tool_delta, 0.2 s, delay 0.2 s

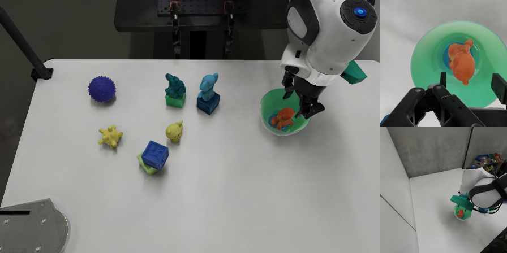R 289 716 433, -3 100 5, 40 6 -92, 61. Camera 836, 0 89 46, 100 0 0

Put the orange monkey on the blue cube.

R499504512502500496499
